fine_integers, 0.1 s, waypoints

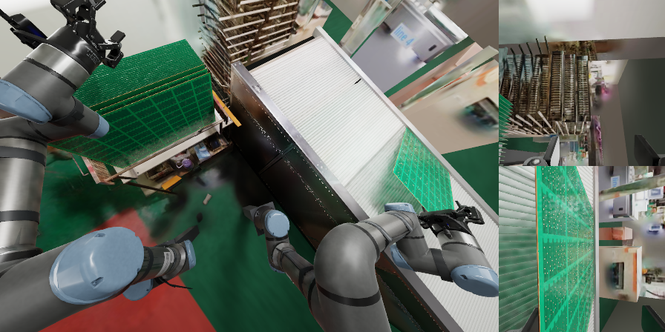R -117 -914 215, 37 -83 -41, 13 -40 91, 88. L 739 48 351, 78 -62 0, -2 -2 100, 70. Camera 182 -100 674, 18 -23 -96, -32 -93 16
-11708,-91368,21475,19753,3767,2958,8760,73929,4823,35076,14689,6815,7238,7038

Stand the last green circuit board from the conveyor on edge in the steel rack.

-11618,-91524,22035,19752,3760,2955,8727,73979,4712,35024,14686,6829,7228,7030
